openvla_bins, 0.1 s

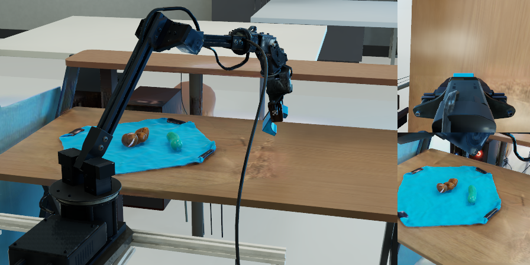R 162 -43 1280, 23 81 54, -13 58 -81, 30. Camera 453, 0 -95 -32

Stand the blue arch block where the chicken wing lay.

126 128 131 134 131 141 57
